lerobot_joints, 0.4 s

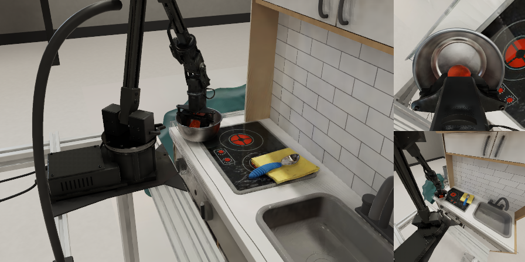R joints 43 17 40 2 33 -4, 186 174 26, 0 -1 -100, 72 -70 1, 39. Camera -88 -635 483, 28 83 -48, 94 -33 -1
{"j1.pos": 43.2, "j2.pos": 16.6, "j3.pos": 40.0, "j4.pos": 1.5, "j5.pos": 33.1, "j6.pos": -3.9, "grip.pos": 70}

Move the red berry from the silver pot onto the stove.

{"j1.pos": 43.0, "j2.pos": 9.2, "j3.pos": 38.7, "j4.pos": 1.3, "j5.pos": 42.3, "j6.pos": -3.4, "grip.pos": 0}
